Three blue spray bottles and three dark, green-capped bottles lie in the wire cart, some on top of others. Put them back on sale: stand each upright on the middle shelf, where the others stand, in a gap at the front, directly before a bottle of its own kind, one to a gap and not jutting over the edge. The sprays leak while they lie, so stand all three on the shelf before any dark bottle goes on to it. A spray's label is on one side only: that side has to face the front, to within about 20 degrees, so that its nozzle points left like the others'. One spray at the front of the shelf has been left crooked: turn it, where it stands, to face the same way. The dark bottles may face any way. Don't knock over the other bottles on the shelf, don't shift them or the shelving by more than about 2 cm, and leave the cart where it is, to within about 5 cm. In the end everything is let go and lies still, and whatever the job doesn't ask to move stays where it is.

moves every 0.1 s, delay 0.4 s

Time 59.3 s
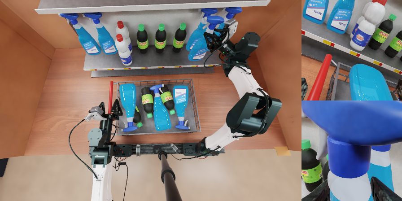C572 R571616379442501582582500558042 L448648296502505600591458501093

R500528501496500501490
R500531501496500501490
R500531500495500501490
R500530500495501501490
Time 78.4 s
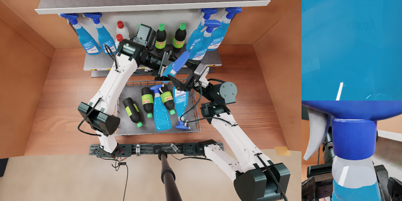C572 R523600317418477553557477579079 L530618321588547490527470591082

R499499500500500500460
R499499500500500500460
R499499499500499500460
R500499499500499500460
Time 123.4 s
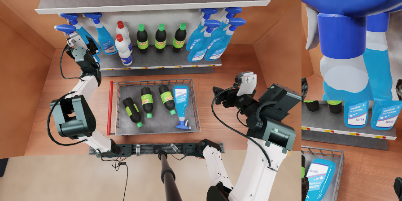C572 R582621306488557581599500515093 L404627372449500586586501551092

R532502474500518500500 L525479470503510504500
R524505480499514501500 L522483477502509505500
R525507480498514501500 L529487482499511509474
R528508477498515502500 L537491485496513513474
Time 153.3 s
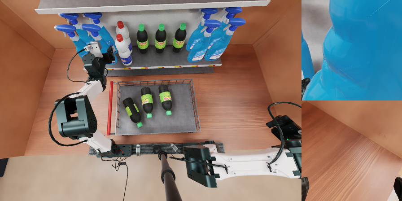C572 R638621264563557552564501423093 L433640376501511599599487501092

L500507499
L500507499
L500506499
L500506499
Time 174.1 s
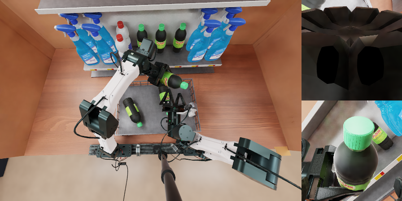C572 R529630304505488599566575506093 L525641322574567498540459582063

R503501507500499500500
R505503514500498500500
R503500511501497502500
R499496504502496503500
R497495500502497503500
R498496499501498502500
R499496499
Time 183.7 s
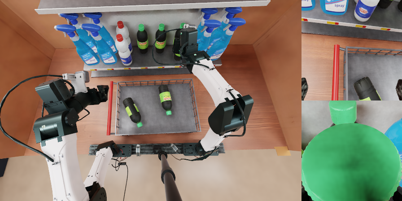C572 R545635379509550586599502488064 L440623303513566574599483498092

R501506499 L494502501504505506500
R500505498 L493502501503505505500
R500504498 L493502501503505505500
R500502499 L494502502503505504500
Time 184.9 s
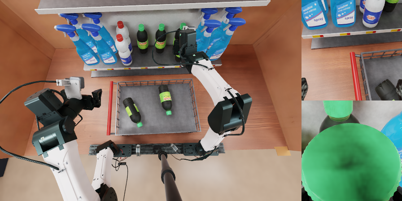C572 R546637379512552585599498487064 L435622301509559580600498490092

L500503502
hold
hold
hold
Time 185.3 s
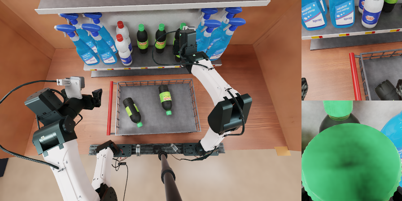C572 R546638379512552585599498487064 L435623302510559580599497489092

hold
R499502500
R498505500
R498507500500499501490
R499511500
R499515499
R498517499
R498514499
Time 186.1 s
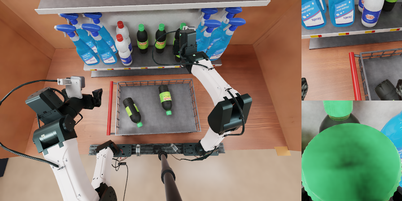C572 R546637379512551585599499487064 L435623302511559580599497489092

R498511499
R498510499
R498509499
R498508499
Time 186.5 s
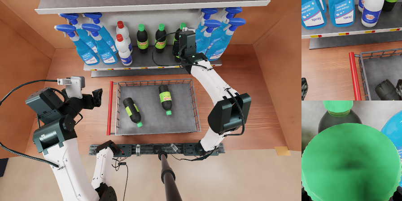C572 R546640379512551585599499487064 L435623302511559580599497489092

R498508499
R498507499
R499505500499499500524
R500502500499500500524
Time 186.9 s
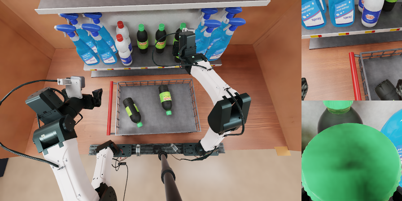C572 R546640379512551585599499487064 L435623302511559580599497489092

R500502500499500500519
R500505498
R500505498
R500504499
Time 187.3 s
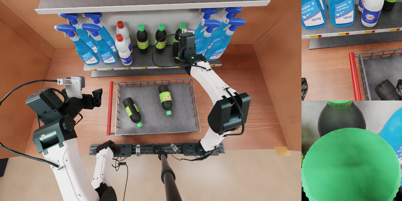C572 R546640380511550586599500487086 L435623302511559580599497489092

R500503500
hold
hold
hold
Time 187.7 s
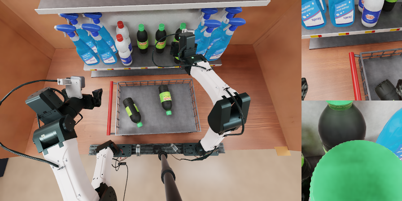C572 R546641379511552585599499487086 L435623302511559580599497489092

hold
R500502500
R500503500
R499502500
R499502500
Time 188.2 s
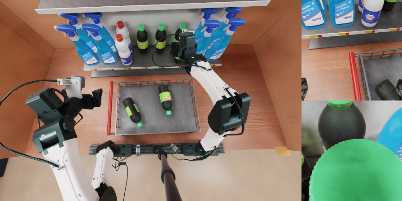C572 R546641379511552585599499487086 L435623302511559580599497489092

R500502500
R500502501
R500502500
R499502500
R501499498500500500507 L502501499499503502495
R503496495500501500507 L504503498499505504495
R501488489500498500500 L509506497498509507500
R500480483500496500500 L513508496497513510500
R498466476502494501500 L518512495496517513500
R497453470503491501500 L519514495496519515500
R498457473504492501500 L514512495497515513500
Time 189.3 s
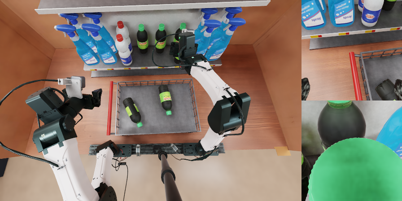C572 R546642379512553584599498487093 L435623302511560579599499487088

R505467469502493500500 L512513495497514512500
R511480463499494500500 L512515494496514512500
R516485459497494499500 L513517493495515513500
R522485458499494500500 L513517493495516513500
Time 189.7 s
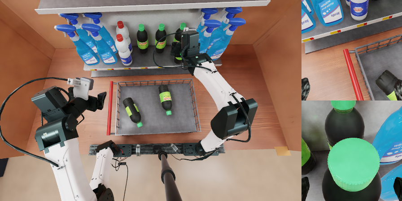C572 R546630372506552585600500493093 L441626301517563575594511469088

R524486458500494500500 L512517494495516513500
R524492456498494500500 L512517494495516513500
R515496469498495500500 L508513495496511510500
R514498469499494500500 L508513494496511510500
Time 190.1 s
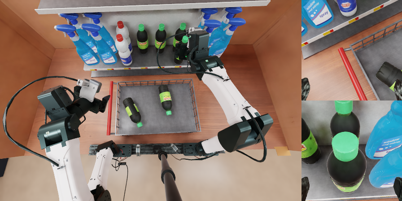C572 R551625361502554584600499498093 L444628300520568571587520455088

R516501464498493500500 L510514493496512510500
R521501456498493500500 L511516492496515512500
R514496468500494500500 L508513494496511509500
R512497468501494500500 L507514493496511509500
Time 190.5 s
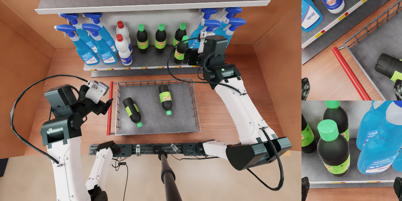C572 R556623353499555584600500501093 L447631299522571567580526446088

R514502465499494500500 L509515493496512510500
R519505457497494499500 L511516492495515511500
R511500469500494500500 L507514493496511509500
R510499469501493500500 L506513493496511509500
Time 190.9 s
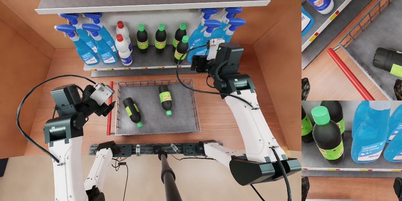C572 R563621343496555583600500505093 L450633298523574563570532437088

R512504465499493500500 L508513492496513510500
R517506458498494500500 L510515491496515512500
R508502470500494500500 L507513493497511509500
R506503470501493500500 L506514492496512510500
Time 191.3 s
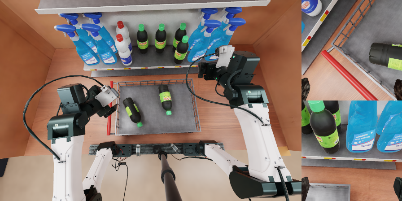C572 R569620333494556583600501507093 L452635297524578558560536428088

R508508465500492500500 L508515491496513511500
R511509460499493500500 L509516491496515511500
R508504460501492499500 L510518489495517513500
R506505461502492499500 L511520488494520515500
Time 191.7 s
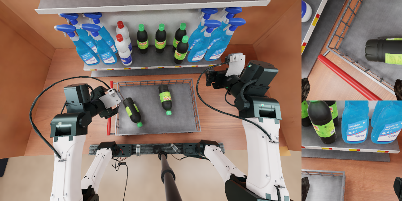C572 R575619323492557582600501509093 L455638296524581554547539421088

R501507473501492500500 L512521488495522517500
R495506486501492500500 L511521488495523518500
R491507495501493500500 L510522487495523518500
R493508496500495501500 L509522487495523518500
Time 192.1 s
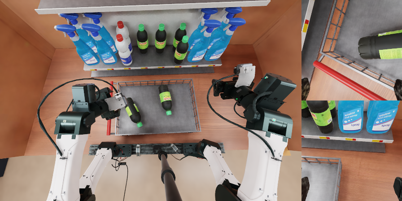C572 R582620310492558581600501510093 L459641294523585548528541413088

R495508496500497501500 L509521487495523518500
R495508496 L508520487495523519500
R497506497 L508520488495523519500
R498502498 L507520488495523519500
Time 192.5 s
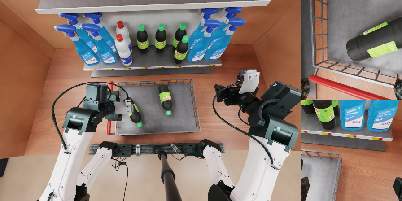C572 R582620307488557581599500515093 L465646291519590538497540408088

L506520488495523518500
L506520488495523518500
L506519487496523518500
L506519487496523519500
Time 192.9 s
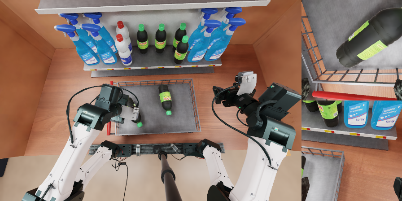C572 R581622306486557581599501516093 L469651289513594532472534410088

L505519488496523519500
L504519489495523519500
L503519489495523519500
L502518490496522518500
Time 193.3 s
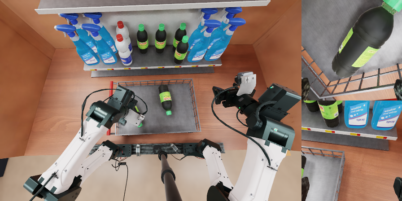C572 R581621306486557581599501517093 L474656286504597526443523421088

L499514491497517514500
L497513493498513512500
L496512494498510510500
L496513494498509509500
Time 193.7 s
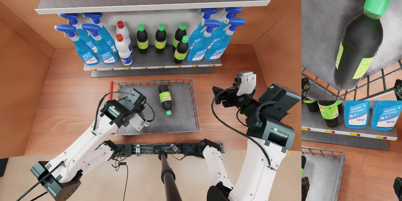C572 R581621306486557581599501517093 L477660284496597522426512434088

L496513495498509508500
L498512496498509507500
L498512496498509508500
L498510496498507506500
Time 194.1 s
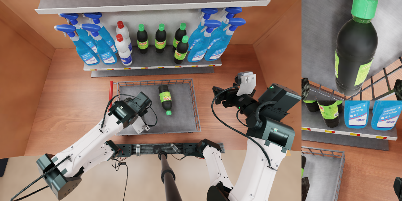C572 R581621306486557581599501517093 L477664282490597521418504442088

L497507497499505505500
L497505497499503504500
L497504497499503504500
L497504497499503503500
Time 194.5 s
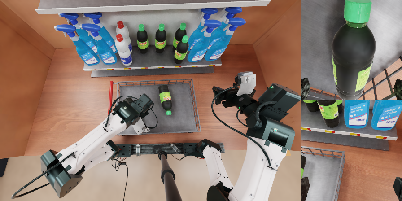C572 R581621306486557581599501517093 L478666282487597521415500447088

L497504497499502503500
L498503498499502503500
L498502498
L499501499
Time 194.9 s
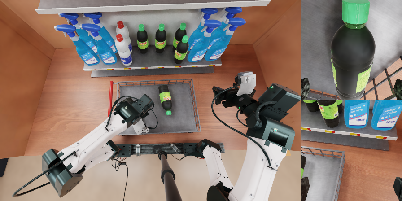C572 R581621306486557581599501517093 L478666282486597521414499448088

hold
hold
hold
L498512505
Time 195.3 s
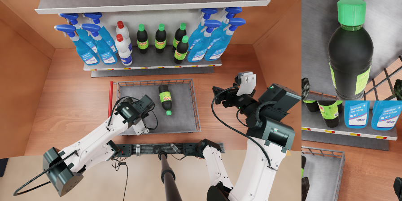C572 R581621306486557581599501517093 L477667282485597521414497450088

L497524510
L496520508
L495510503
L498501503
L499500503
L499499503
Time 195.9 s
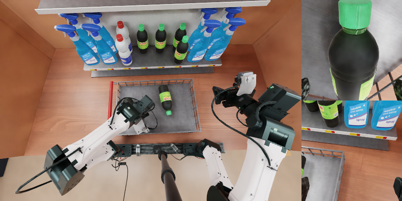C572 R581621306486557581599500516093 L477673283484597520413496451088

L499499503
L499507504
L499514505
L497519503
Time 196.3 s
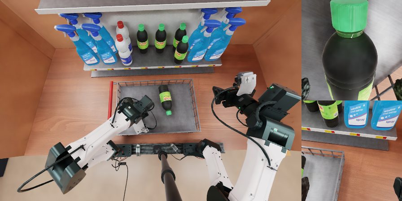C572 R581621306486557581599500516093 L476673283484597520413495451088

L496521502
L496520502
L496519502
L497516502
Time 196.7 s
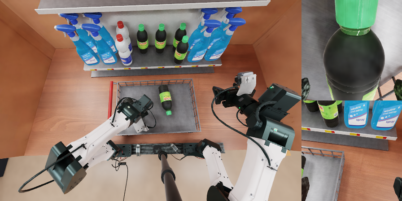C572 R581621306486557581599500516093 L476677285485596522413498450088

L497514501
L498509500
L499505499
L500502499500500500460
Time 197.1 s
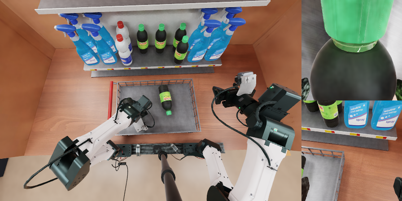C572 R581621306486557581599500516093 L475683286485596522413497450088

L500501500500500500460
L500501499500500500460
L500501499500500500460
L500501499500500500460
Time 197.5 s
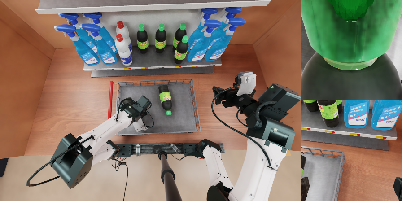C572 R581621306486557581599500516093 L475685286484596521413497450066

L500501499500500500460
L500491500
L500481500
L501466501
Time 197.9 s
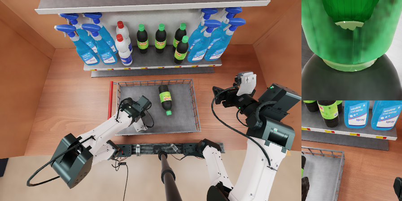C572 R581621306486557581599500516093 L475685286484596521413497450063

L504451505502500498490
L511443515507499494490
L514441522511499493490
L511455519511499494490
L507469515509499496490
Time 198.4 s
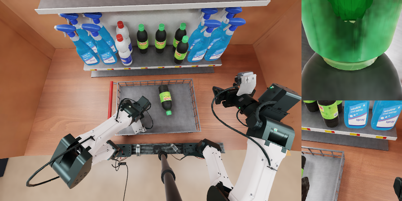C572 R581621306486557581599500516093 L472680281479597512413488451063

L505476513508499496490
L505477513508499497490
L506477513508499496490
L506477513508499496490
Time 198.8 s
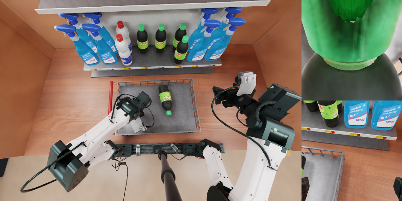C572 R581621306486557581599500516093 L474673284482597514413491451063

L505480512508499497490
L502487508506499498490
L499494504503499500490
L498498502
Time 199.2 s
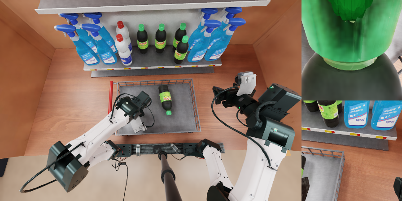C572 R581621306486557581599500516093 L475670285484597517413495451063

L499499502
L500499502
hold
hold
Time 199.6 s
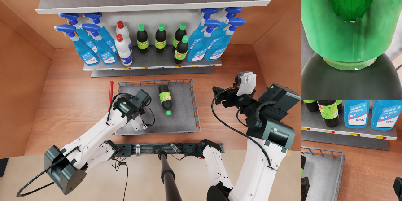C572 R581621306486557581599500516093 L475668286485597520413497450063

hold
hold
L501493501500499499490
L502487503501497497490
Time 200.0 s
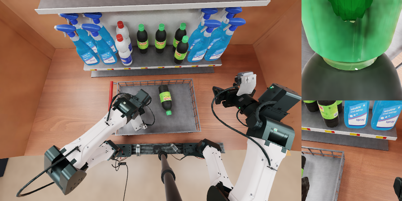C572 R581621306486557581599500516093 L475667287485597521413497450063

L505483508503493493490
L506483511503490490490
L508482513504487486490
L509483515504484483490
L511484517505482481490
L513484520505482480490
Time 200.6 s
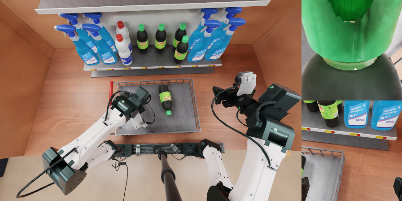C572 R581621306486557581599500516093 L475662289487596523416502445063

L514485521505482480490
L514486522506481480490
L515488524506481480490
L515489524505481480490
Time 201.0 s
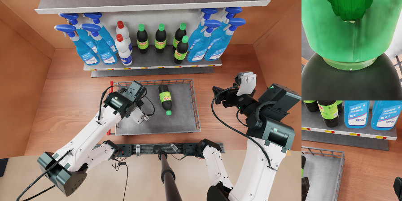C572 R581621306486557581599500516093 L476657296498596528431519430063

L514490525505481480490
L514492527504481479490
L514495527503481479490
L515496528503481480490
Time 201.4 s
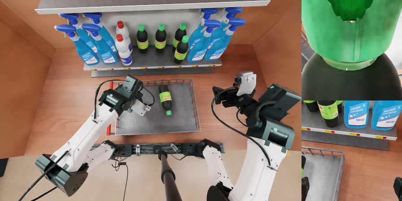C572 R581621306486557581599500516093 L479653304507592538452536420063

L516497529503482480490
L516496529503482479490
L515495530503482478490
L514495530503482478490
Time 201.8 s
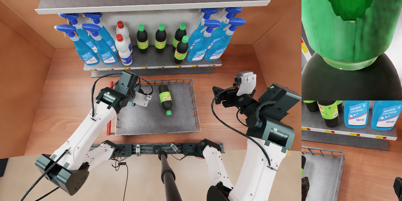C572 R581621306486557581599500516093 L480651312512588546474548416063

L515494531503483478490
L515494531503483478490
L514492532504484477490
L514490532505484477490
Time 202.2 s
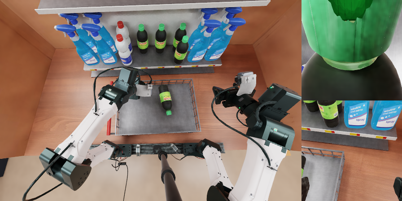C572 R581621306486557581599500516093 L482649321517582555502555417063

L512489532505484477490
L512489531504484477490
L510487532505484477490
L510486533506484477490
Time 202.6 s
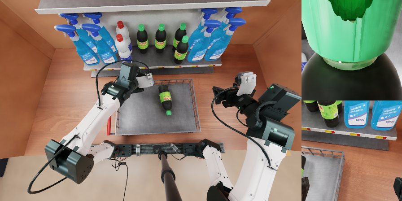C572 R581621306486557581599500516093 L485648331520575563529557423063

L508484533506483478490
L506484532506483478490
L505483532507483478490
L504483532507483478490
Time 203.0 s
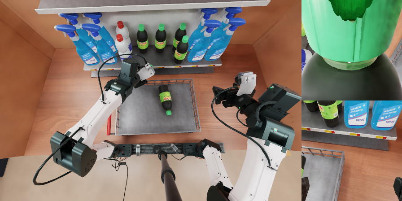C572 R581621306486557581599500516093 L487646340523566571553553434063

L503483532507483478490
L503484532508483478490
L502484531508483478490
L502486530508483478490
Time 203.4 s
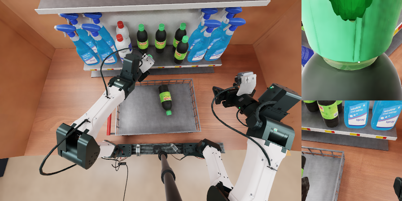C572 R581621306486557581599500516093 L488643349520558579574544449063

L503487530509482478490
L503488530509482479490
L503491530509482479490
L506492529509483479490
